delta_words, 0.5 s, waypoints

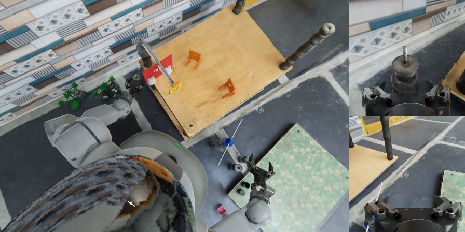R 450 1018 0, 36 57 74, 89 2 -45, 97. L -249 1212 510, 17 57 80, 98 1 -21, 85. Camera 1257, 0 98 21, 100 0 0

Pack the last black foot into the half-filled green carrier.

L down 4 away 3 tipaway 0 close 51
